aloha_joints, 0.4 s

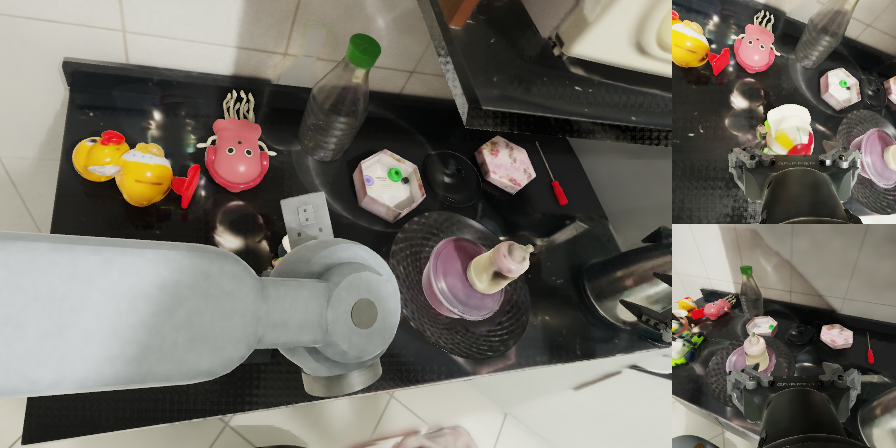R joints -143 49 111 122 54 -31 -48, 299 -465 246, 76 29 -58, 36 -93 1, 102. L joints 154 46 -106 -132 -154 -16 -64, 386 4 150, 44 -28 -85, 6 -94 34, 101. Camera 175 190 690, 43 -35 -83, -16 -94 31
[2.689, 0.807, -1.856, -2.297, -2.682, -0.285, -1.120, 0.99, -2.496, 0.847, 1.937, 2.124, 0.946, -0.543, -0.838, 1.00]

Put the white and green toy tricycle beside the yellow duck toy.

[2.702, 0.815, -1.845, -2.281, -2.667, -0.287, -1.106, 0.54, -2.496, 0.847, 1.937, 2.124, 0.946, -0.543, -0.838, 1.00]
